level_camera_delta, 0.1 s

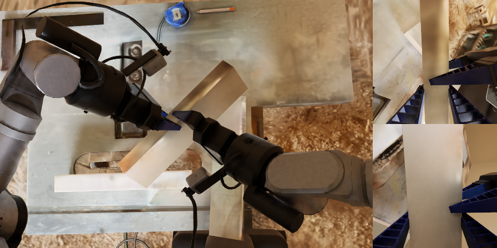R -83 732 76, -73 59 34, -43 -79 44, 77. L -105 708 81, 63 75 -19, 55 -61 -57, 40. Camera 873, -11 99 11, 99 11 0

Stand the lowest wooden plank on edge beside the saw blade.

R500500500500500500487 L500500500500500500483
